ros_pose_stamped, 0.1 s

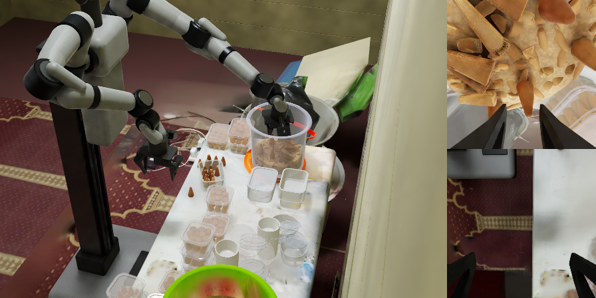R 267 -215 167, -4 -1 -100, 100 -1 -4, 89. L 541 177 105, -14 13 -98, -89 -45 7, 31. Camera 846 -1446 1274, -23 76 -60, 96 29 0
right_pose: {position: {x: 0.2670, y: -0.2149, z: 0.1672}, orientation: {x: -0.709, y: -0.705, z: 0.015, w: 0.012}}
right_gripper: {position: 0.0892}
left_pose: {position: {x: 0.5406, y: 0.1766, z: 0.1054}, orientation: {x: -0.845, y: 0.526, z: 0.093, w: 0.017}}
left_gripper: {position: 0.0310}

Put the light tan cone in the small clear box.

right_pose: {position: {x: 0.2671, y: -0.2148, z: 0.1674}, orientation: {x: -0.709, y: -0.705, z: 0.015, w: 0.011}}
left_pose: {position: {x: 0.5399, y: 0.1746, z: 0.0993}, orientation: {x: -0.843, y: 0.530, z: 0.095, w: 0.015}}
left_gripper: {position: 0.0000}
